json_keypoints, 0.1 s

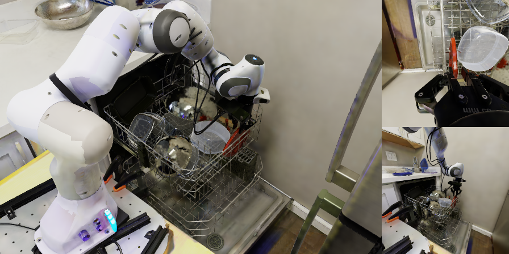R 667 -77 -224, 2 9 -100, 12 99 9, 28. Camera -229 -538 711, 57 45 -68, 62 -79 -1
{"arm": {"points": [664.3, -87.4, -104.3, 664.0, -100.3, -225.9, 669.6, -53.0, -221.6]}}

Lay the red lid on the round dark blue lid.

{"arm": {"points": [667.3, -88.1, -107.0, 670.0, -101.2, -228.6, 675.9, -54.0, -224.2]}}
